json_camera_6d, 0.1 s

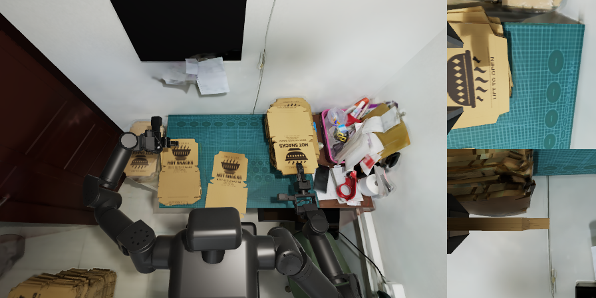R 375 89 1062, -5 -94 34, 1 -35 -94, 13. L -289 -24 1183, 27 7 96, 96 -5 -27, 69. Camera 1237, -1 -36 -93
{"right": {"position": [0.375, 0.089, 1.062], "rotation": [-0.999, 0.046, -0.025, 0.008, -0.346, -0.938], "gripper": 0.013}, "left": {"position": [-0.289, -0.024, 1.183], "rotation": [-0.033, -0.996, 0.079, 0.962, -0.053, -0.267], "gripper": 0.069}}

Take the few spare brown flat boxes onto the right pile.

{"right": {"position": [0.381, 0.085, 1.068], "rotation": [-1.000, 0.017, 0.003, -0.008, -0.339, -0.941], "gripper": 0.000}, "left": {"position": [-0.276, -0.038, 1.199], "rotation": [-0.023, -0.998, 0.054, 0.983, -0.033, -0.180], "gripper": 0.070}}
